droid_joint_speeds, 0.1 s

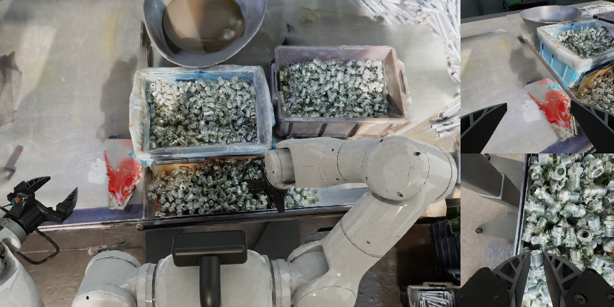R joints -127 63 106 -133 71 20 26, 243 -161 85, -9 9 -99, 98 18 -7, 14. L joints 131 -63 -167 -130 -17 48 -81, 258 406 229, 75 -32 -58, -40 -91 -2, 90. Camera 17 -37 1169, 32 -1 -95, -4 -100 -1

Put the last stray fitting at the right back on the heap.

[-0.09, 0.01, 0.01, 0.01, 0.00, 0.01, -0.08, 1.00, 0.00, 0.00, 0.00, 0.00, 0.00, 0.00, 0.00, 0.00]
